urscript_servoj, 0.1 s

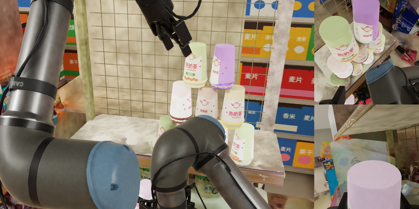R joints -28 -143 -137 101 97 8, 342 173 135, 38 93 2, 92 -37 -14, 66. L joints -85 -69 -60 -121 69 45, 295 47 666, 35 -35 -87, -69 -72 1, 78. Camera -537 -115 883, 88 23 -40, 26 -97 0
servoj([-0.4930, -2.5017, -2.3970, 1.7612, 1.6904, 0.1406]) # right
rq_move(64) # right
servoj([-1.4844, -1.2052, -1.0492, -2.1080, 1.2130, 0.7813]) # left
rq_move(28) # left

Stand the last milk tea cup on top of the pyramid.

servoj([-0.4855, -2.4775, -2.4910, 1.9834, 1.7660, 0.2258]) # right
rq_move(182) # right
servoj([-1.4520, -1.1505, -1.0655, -2.1573, 1.2042, 0.8074]) # left
rq_move(27) # left
